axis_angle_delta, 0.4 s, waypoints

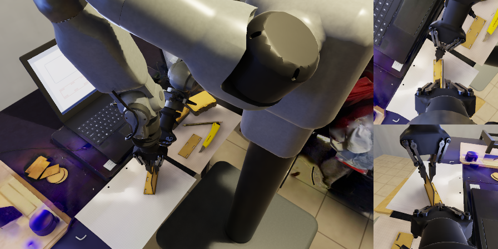R 279 208 10, -18 75 -64, 97 24 1, 0. L 234 243 58, -1 1 -100, -82 -58 0, 14. Camera -107 516 763, 41 -51 -75, -78 -62 0

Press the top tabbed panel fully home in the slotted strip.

right position: 0.2 -0.6 0.8; rotation: -0.95 0.29 0.10 0.3
left position: 0.0 -0.1 2.8; rotation: -0.64 -0.15 -0.75 0.2; gripper: 1.5
